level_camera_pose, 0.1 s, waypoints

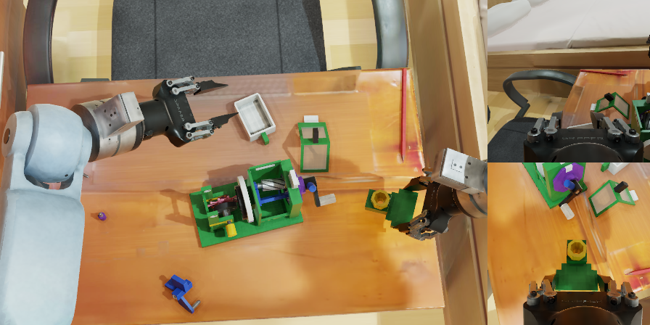R 247 1042 262, -32 94 11, 28 -2 96, 62. L -24 942 402, 72 55 42, 35 23 -91, 43. Camera 1099, 0 95 31, 100 0 0
R562760316468594511528498596062 L494735351572555542535523409043

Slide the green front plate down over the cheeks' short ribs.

R560759324468594512528497596051 L494736351572554543535524410044
